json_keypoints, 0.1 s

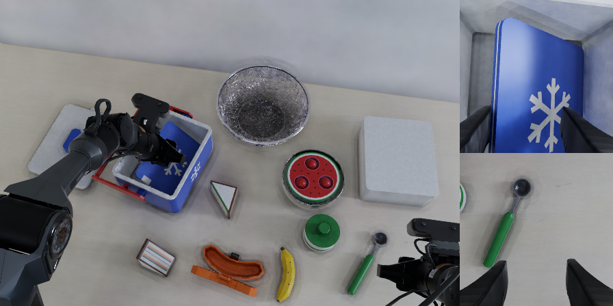R 244 -295 147, 33 1 -94, 0 -100 -1, 46. L 438 218 83, 33 -20 -92, -27 -96 11, 54. Camera 8 -3 963, 45 7 -89, 16 -99 0
{"right": {"points": [203.9, -295.4, 260.1, 244.1, -261.7, 147.3, 244.0, -327.7, 146.8]}, "left": {"points": [398.2, 241.8, 193.7, 428.5, 182.4, 87.3, 448.4, 252.9, 79.1]}}

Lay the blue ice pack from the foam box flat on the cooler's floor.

{"right": {"points": [204.0, -295.3, 260.2, 244.2, -261.9, 147.3, 244.1, -327.5, 146.9]}, "left": {"points": [393.1, 232.2, 183.5, 427.2, 185.5, 71.8, 447.3, 258.7, 73.0]}}
